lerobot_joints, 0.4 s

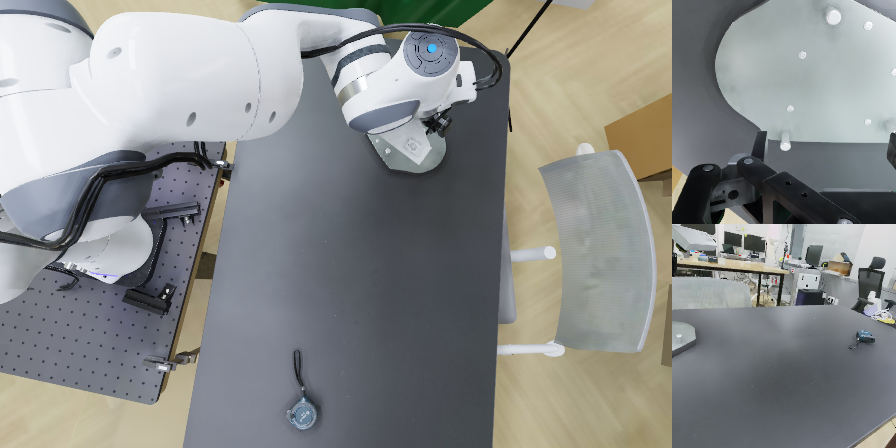R joints 17 36 17 -100 -3 148 -32, 602 408 129, 11 23 -97, -89 45 0, 88. Camera 506 14 875, -4 16 -99, 98 22 0
{"j1.pos": 17.0, "j2.pos": 35.7, "j3.pos": 17.4, "j4.pos": -99.6, "j5.pos": -2.7, "j6.pos": 148.1, "j7.pos": -31.9, "grip.pos": 100}

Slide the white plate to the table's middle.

{"j1.pos": 29.5, "j2.pos": 54.0, "j3.pos": 13.9, "j4.pos": -68.9, "j5.pos": -6.1, "j6.pos": 137.5, "j7.pos": -22.7, "grip.pos": 100}
